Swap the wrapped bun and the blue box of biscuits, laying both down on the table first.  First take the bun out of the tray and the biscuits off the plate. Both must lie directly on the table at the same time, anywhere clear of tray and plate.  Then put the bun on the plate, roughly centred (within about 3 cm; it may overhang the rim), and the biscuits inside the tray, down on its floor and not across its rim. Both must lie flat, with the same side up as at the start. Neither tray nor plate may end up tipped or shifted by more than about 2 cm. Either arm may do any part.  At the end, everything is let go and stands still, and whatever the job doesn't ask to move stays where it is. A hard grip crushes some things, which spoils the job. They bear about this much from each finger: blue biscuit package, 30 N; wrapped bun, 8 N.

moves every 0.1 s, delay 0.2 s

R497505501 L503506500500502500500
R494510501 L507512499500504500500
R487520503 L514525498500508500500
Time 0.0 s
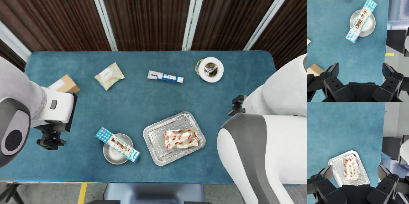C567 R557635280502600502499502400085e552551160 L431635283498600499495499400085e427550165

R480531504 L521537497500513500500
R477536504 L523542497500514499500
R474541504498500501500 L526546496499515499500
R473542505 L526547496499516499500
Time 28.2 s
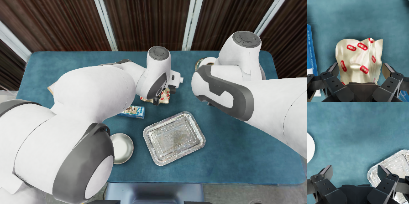C567 R556676328500600499483499401085e555549229 L502706341500600500480500402084e456574258

L498501498
L498502498
L498502498
L498501498
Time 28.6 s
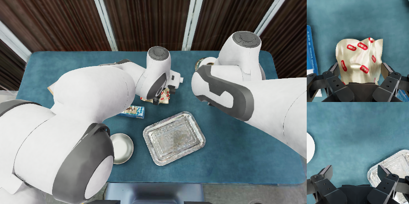C567 R556676328500600499484499401085e555549229 L502706341500600500479500402079e455574258

L498501498
L498501498
L498501498
L498501498
L499495498
L499489498
L499472499
L499457499
L500443500
L501434500
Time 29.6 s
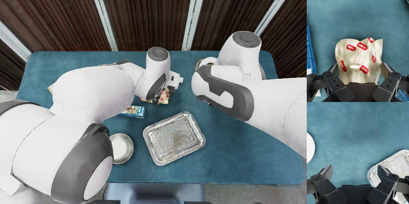C567 R556676328500600499484499401085e555549229 L501703341500600500479500402079e455571256

L502441498
L503453497
L503469495
L504482495
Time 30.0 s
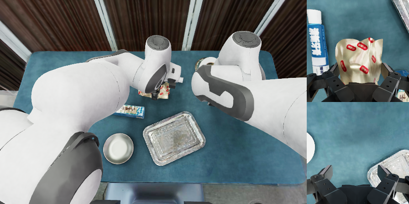C567 R556676328500600499484499401085e555549229 L501690342499600502479501402079e453567253

L504488495
L505490496
L505489498
L506488499
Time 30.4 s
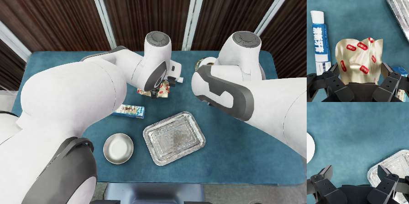C567 R556676328500600499484499401085e555549229 L500688341499600501478501402079e452565251

L506488499
L505490500
L503494501
L502498502
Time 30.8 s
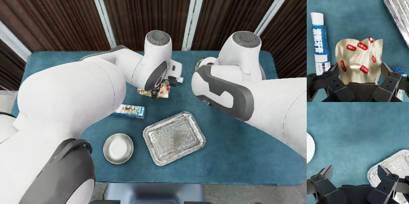C567 R556676328500600499484499401085e555549229 L502685340500600500479500402079e452564250

L501502502
L501503502
L501504502
L501503502
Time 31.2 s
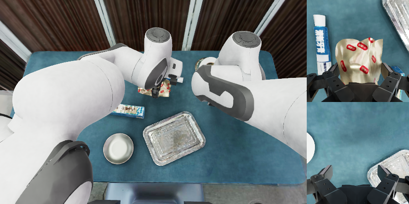C567 R556676328500600499484499401085e555549229 L502685340500600500479500402079e451564250

L501503502
L501503502
L501503502
L501502501
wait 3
